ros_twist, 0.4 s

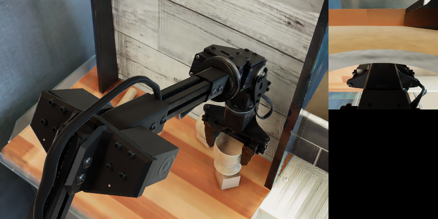R 414 2 90, -1 0 -100, 3 -100 0, 48. Camera 37 -170 672, 50 38 -78, 61 -79 0

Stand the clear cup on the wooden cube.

twist: {linear: {x: -0.003, y: -0.001, z: -0.027}, angular: {x: 0.00, y: 0.00, z: -0.02}}
gripper: {position: 0.041}
